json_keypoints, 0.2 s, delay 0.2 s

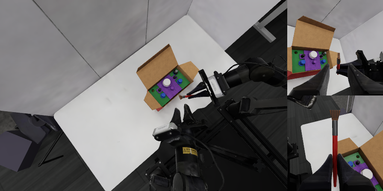R 251 -18 400, 27 80 -53, 94 -33 -2, 7. L 235 67 469, 64 -62 -45, -21 -71 67, 30. Camera 280 197 948, 15 -13 -98, -62 -78 1
{"right": {"points": [218.8, -114.6, 464.3, 237.8, -13.7, 400.7, 263.5, -22.6, 400.0]}, "left": {"points": [157.8, 141.4, 523.1, 229.5, 49.3, 485.5, 240.0, 84.9, 451.8]}}

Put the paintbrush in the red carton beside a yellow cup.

{"right": {"points": [218.8, -114.6, 465.5, 241.4, -14.8, 402.0, 260.3, -21.4, 401.6]}, "left": {"points": [162.1, 136.6, 519.4, 233.7, 44.2, 482.2, 244.3, 80.1, 448.0]}}
